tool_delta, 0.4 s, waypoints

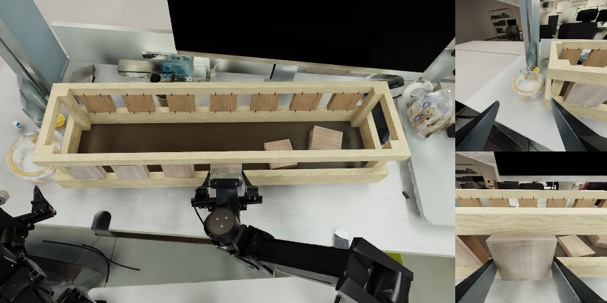R 19 749 320, -4 22 98, 100 -1 4, 77. L -460 706 243, -30 25 92, 95 1 31, 86. Camera 892, 3 89 46, 100 -3 0

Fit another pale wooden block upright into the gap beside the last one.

R503497510502508501459 L500500500500500500501
